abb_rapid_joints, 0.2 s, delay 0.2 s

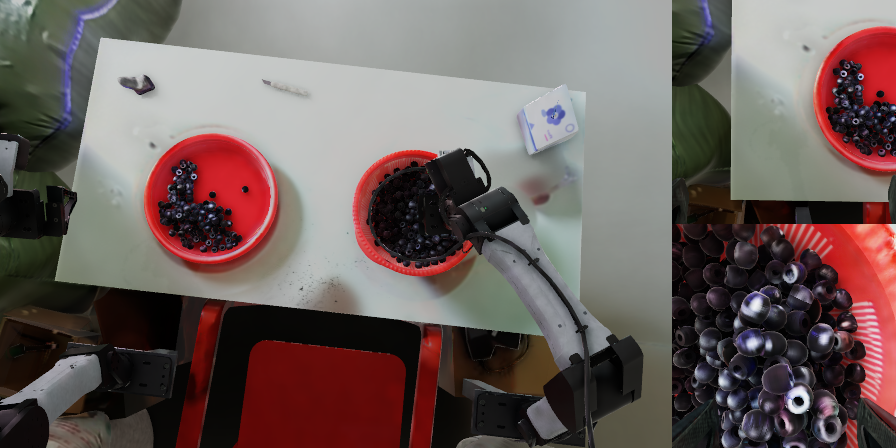R joints 33 109 91 -60 5 23, 350 -184 113, 22 3 -97, 16 -99 0, 70. L joints 13 76 98 -84 5 11, 267 438 307, 47 2 -88, 3 -100 -1, 98. Camera 143 -10 1060, 17 2 -98, 11 -99 0
T_ROB_R: MoveAbsJ [32.6,108.8,90.6,-60.0,4.9,22.9], vmax, fine, tool0;
T_ROB_R: g_MoveTo 69.6;
T_ROB_L: MoveAbsJ [13.4,75.8,97.6,-84.5,5.2,10.6], vmax, fine, tool0;
T_ROB_L: g_MoveTo 98.2;

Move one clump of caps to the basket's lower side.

T_ROB_R: MoveAbsJ [32.5,109.1,89.9,-59.5,4.8,22.7], vmax, fine, tool0;
T_ROB_R: g_MoveTo 68.3;
